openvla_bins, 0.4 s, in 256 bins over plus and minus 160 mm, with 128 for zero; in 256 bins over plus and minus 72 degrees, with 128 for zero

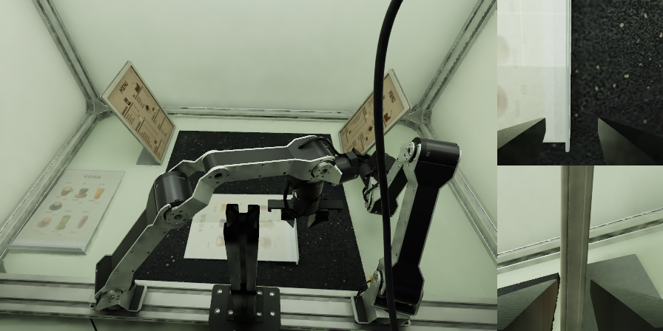R 368 -48 875, -2 -65 76, 95 21 21, 22. L 131 146 645, 6 67 74, 100 0 -8, 36. Camera 684, 0 -67 -74

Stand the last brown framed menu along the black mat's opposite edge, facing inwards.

128 126 127 128 128 128 70 128 128 127 128 128 128 102
